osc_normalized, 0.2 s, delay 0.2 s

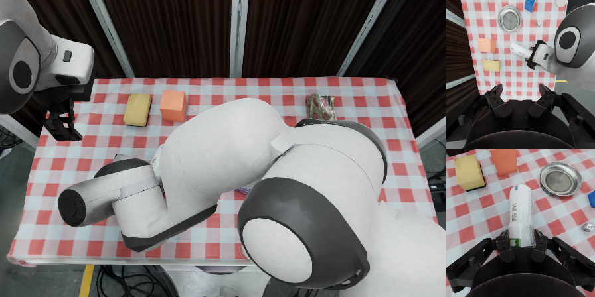R 407 176 34, 44 -20 -88, -40 -92 1, 59. L 455 263 318, 1 1 -100, -100 0 -1, 85. Camera 136 -34 858, 42 0 -91, 0 -100 0

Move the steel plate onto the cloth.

[-0.021, -0.029, 0.201, 0.166, 0.127, 0.024, 0.54, 0.104, -0.076, -0.161, -0.076, 0.112, 0.182, -1.00]
